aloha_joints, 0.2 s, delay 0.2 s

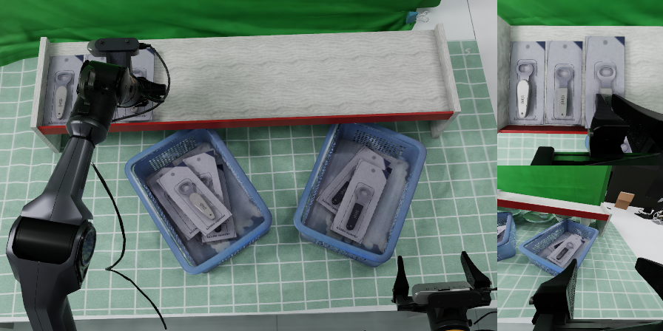R joints 4 2 1 -15 25 5, 174 -309 140, 92 -4 -39, 3 -99 16, 100. L joints -10 120 -108 5 58 -13, 511 227 138, 38 2 -92, 2 -100 -1, 20. Camera 28 11 1024, 35 -1 -94, -2 -100 0
[-0.169, 2.095, -1.878, 0.093, 1.015, -0.231, 0.20, 0.074, 0.044, 0.013, -0.259, 0.440, 0.091, 1.00]

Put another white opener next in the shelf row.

[-0.167, 2.104, -1.868, 0.089, 0.996, -0.230, 0.15, 0.074, 0.044, 0.013, -0.259, 0.440, 0.091, 1.00]
